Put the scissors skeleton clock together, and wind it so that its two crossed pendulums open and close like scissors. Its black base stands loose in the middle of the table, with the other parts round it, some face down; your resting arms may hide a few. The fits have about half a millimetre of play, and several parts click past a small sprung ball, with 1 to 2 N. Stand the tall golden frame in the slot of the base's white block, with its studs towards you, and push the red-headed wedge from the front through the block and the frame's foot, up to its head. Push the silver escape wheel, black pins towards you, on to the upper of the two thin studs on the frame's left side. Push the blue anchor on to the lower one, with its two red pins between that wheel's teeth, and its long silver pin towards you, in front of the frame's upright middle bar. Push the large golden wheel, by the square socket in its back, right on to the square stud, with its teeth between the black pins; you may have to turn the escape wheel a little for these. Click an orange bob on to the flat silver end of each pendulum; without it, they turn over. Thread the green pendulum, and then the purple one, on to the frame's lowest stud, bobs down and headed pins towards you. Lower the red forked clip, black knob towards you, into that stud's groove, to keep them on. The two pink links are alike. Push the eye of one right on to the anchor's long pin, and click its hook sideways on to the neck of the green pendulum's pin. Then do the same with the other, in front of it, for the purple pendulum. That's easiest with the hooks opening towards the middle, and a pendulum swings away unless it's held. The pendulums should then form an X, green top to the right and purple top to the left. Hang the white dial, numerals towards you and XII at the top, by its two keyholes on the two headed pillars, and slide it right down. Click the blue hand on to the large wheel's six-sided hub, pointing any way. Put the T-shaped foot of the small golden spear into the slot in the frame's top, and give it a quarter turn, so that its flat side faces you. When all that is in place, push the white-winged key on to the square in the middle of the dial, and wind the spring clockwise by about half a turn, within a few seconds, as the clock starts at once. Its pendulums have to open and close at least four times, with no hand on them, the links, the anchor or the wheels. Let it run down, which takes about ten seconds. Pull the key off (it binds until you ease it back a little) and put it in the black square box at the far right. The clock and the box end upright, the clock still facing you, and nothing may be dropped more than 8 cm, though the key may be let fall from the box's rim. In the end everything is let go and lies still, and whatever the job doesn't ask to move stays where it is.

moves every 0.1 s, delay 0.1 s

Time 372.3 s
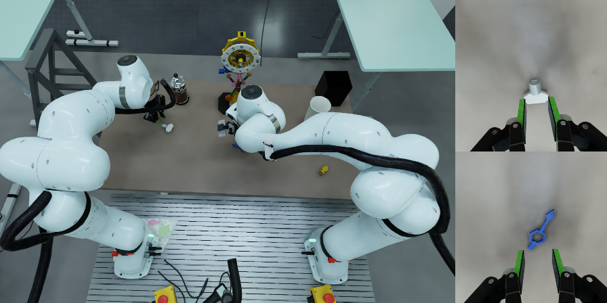C564 R522753381501600499488501599041e594634301 L427750411511599497540499592033e407633305

R498495501
R499496500
R499497500
R499497500
R500498500
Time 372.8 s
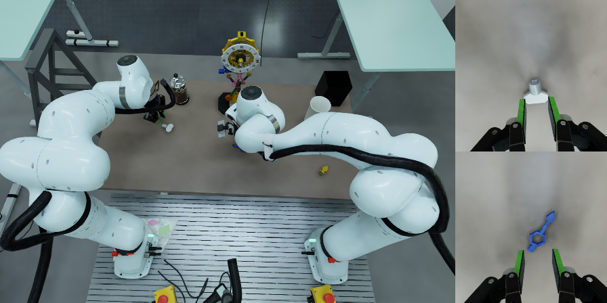C564 R521752381501600499488501599041e594635302 L427750411511599497540499592033e407633305

hold
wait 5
R500511500
R500523501
R499529502
R499525502
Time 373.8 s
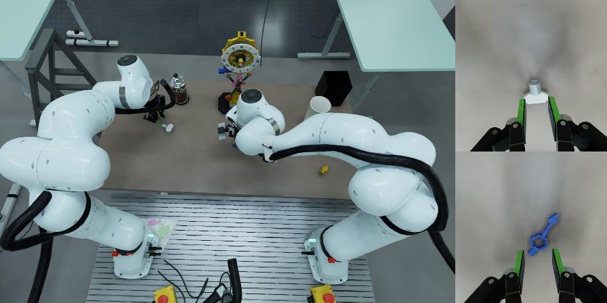C564 R522759381501600499488501599041e593635304 L427750411511599497540499592033e407633305

R499514501
R500510501
R499506501
R499505501
R499503501501500500460
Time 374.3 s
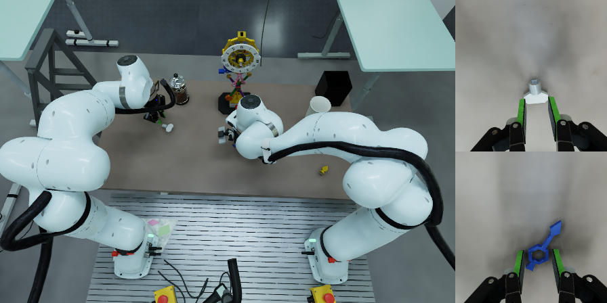C564 R522764381500600499488501599041e592637307 L427750411511599497540499592033e407633305

R499503501501500500460
R499502501500500500463
R499501501500500500473
R499501501500500500474
R500501501500500500474
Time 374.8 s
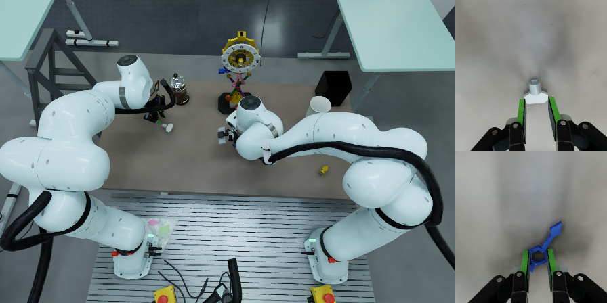C564 R522764381500600500488500599026e592636307 L427750411511599497540499592033e407633305

R500494501
R500487500
R500472501502500500490
R501462501503500500490
R499451509514501501490
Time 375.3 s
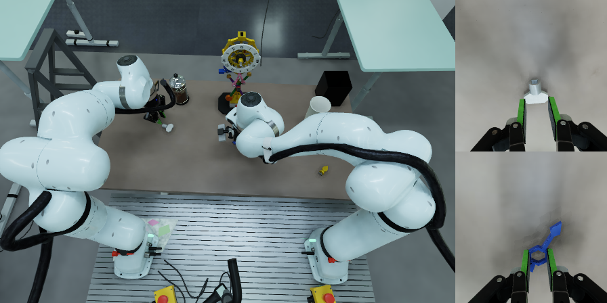C564 R521755382500600503488497599026e594635301 L427750411511599497540499592033e407633305

R496445517523501502490
R495446521531502502490
R497451521531503502490
R497455525532503503490
R498456524532502503490
